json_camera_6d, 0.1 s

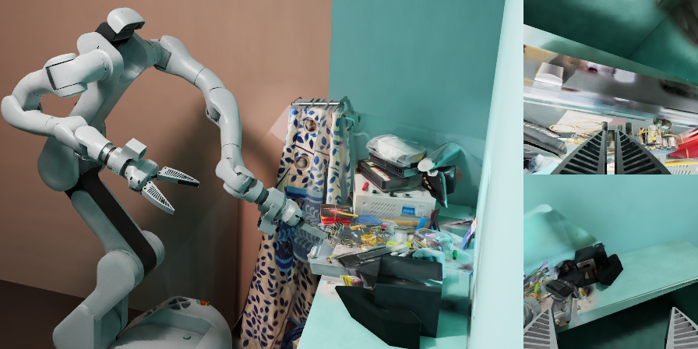R -219 63 1624, 87 47 -16, -43 55 -71, 119. L 197 193 1878, 80 50 32, -16 -33 93, 9. Camera 916, 0 -94 -34
{"right": {"position": [-0.219, 0.063, 1.624], "rotation": [0.243, -0.688, -0.684, -0.432, 0.555, -0.711], "gripper": 0.119}, "left": {"position": [0.197, 0.193, 1.878], "rotation": [-0.575, 0.797, 0.185, -0.163, -0.332, 0.929], "gripper": 0.009}}

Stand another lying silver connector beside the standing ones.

{"right": {"position": [-0.219, 0.063, 1.624], "rotation": [0.243, -0.688, -0.684, -0.432, 0.555, -0.711], "gripper": 0.119}, "left": {"position": [0.190, 0.195, 1.867], "rotation": [-0.571, 0.798, 0.194, -0.164, -0.343, 0.925], "gripper": 0.006}}
